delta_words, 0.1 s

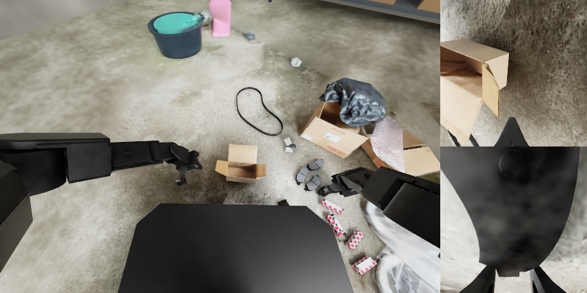R 583 751 203, 35 94 6, -20 1 98, 29. L -103 613 260, 57 82 -3, -82 58 3, 0. Base. Camera 768, -2 86 52, 100 2 0

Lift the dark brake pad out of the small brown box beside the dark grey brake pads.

R left 4 up 3 away 1 tipaway 0 open 2 L right 0 B500500500
